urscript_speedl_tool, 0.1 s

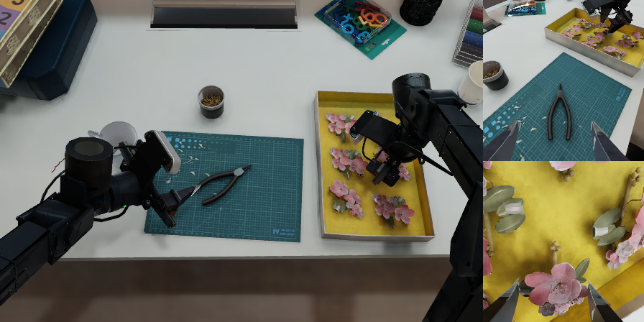R 316 818 387, 8 99 10, 65 -13 75, 59. L -88 704 313, 74 48 47, 54 -1 -84, 63. Camera 851, 1 90 43, 100 -2 0

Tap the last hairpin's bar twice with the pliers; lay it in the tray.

speedl(in_tool([0.002, 0.009, -0.015, 0.56, -0.07, -0.02]), a=5) # right
rq_move(120) # right
speedl(in_tool([0.000, 0.000, 0.000, 0.00, 0.00, 0.00]), a=5) # left
rq_move(69) # left
